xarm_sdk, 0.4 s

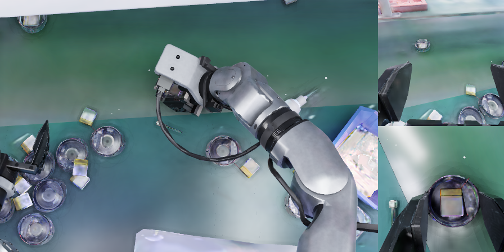R 378 -6 18, 26 57 -78, 89 -45 -3, 48. L 300 215 148, 92 -25 -30, -25 -97 5, 80. Camera 101 -16 952, 22 -1 -98, -6 -100 0
right.set_servo_cartesian([377.7, -5.8, 17.6, -177.8, -38.9, 61.7])
right.set_gripper_position(515)
left.set_servo_cartesian([300.4, 215.1, 148.1, 170.7, -72.3, -5.3])
left.set_gripper_position(850)

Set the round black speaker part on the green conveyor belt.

right.set_servo_cartesian([379.1, -8.0, 13.7, -178.8, -38.2, 62.6])
right.set_gripper_position(446)
left.set_servo_cartesian([300.4, 215.1, 148.3, 170.7, -72.3, -5.4])
